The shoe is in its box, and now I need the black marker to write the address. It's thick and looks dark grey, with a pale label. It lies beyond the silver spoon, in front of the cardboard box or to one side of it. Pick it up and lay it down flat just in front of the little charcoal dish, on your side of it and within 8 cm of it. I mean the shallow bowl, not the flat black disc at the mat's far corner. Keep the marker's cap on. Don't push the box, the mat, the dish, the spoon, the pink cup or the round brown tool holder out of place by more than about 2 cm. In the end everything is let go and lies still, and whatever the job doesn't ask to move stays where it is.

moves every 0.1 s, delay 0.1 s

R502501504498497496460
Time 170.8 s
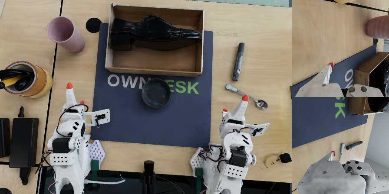C583 R562625259522566572493574433115 L455626267500572569488569428115

R503502506494494493460
R505502510491492490460
R506500513491490488460
R507501514490489488472
R508501514490488488484
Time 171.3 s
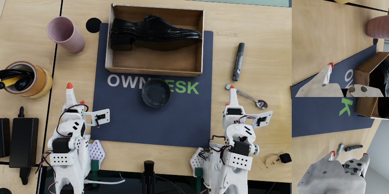C583 R565626263523572566513565425056 L455626267500572569488569428115

R508500515491488488500
R507500515491487489500
R507500516491487489500
R508500516491487490500
R508501516491487490500
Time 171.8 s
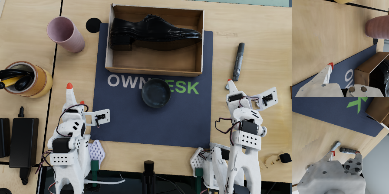C583 R569627270524578558542546421047 L455626267500572569488569428115

R507500517491486491500
R507501517490486491500
R508501516491486491500
R508503514490486492500
R507502515490486492500
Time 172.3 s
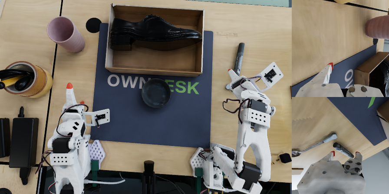C583 R574626278524581553565527429047 L455626267500572569488569428115

R507502515490485493500
R507502515490485493500
R508503515490485493500
R507503513490485494500
R504502508494491496500
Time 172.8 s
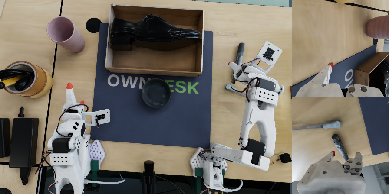C583 R578627287523587544585504448047 L455626267500572569488569428115

R503502507495492497500
R504503507494491497500
R504503507494492497500
R503502506496493498500
R502502505496493498500
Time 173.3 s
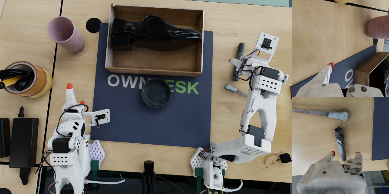C583 R581628291522589540592495461047 L455626267500572569488569428115

R502503505495493498500
R503503505495493498500
R502502503496495499500
hold
hold
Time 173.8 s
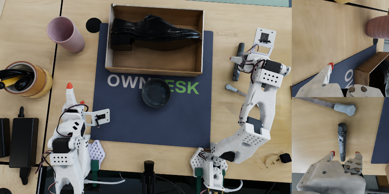C583 R582629294521590537595490470047 L455626267500572569488569428115

hold
hold
hold
hold
hold
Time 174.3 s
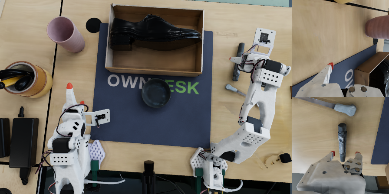C583 R582629294521591537595490471047 L455626267500572569488569428115

R500505502
R501509504499499500500
R501512505498498500500
R501512505
R500511503499499500500
